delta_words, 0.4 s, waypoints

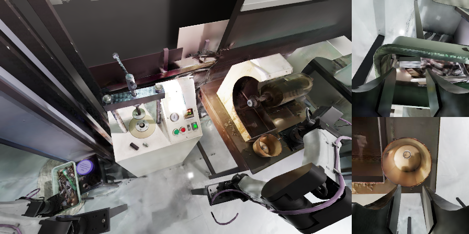R 545 590 204, 50 85 19, 37 0 -93, 34. L -567 1069 -58, -13 99 -9, -56 0 83, 45. Camera 732, 8 89 46, 100 -10 0

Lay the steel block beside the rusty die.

R right 0 tipaway 0 close 1 L left 1 down 8 near 2 tipaway 0 open 1
